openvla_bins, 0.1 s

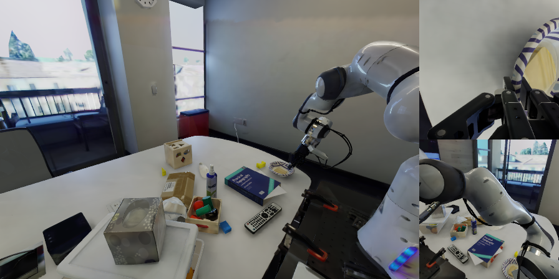R 508 176 1044, -48 85 24, -86 -39 -33, 13. Camera 590, 0 -93 -37

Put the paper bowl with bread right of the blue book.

128 128 128 128 128 128 36
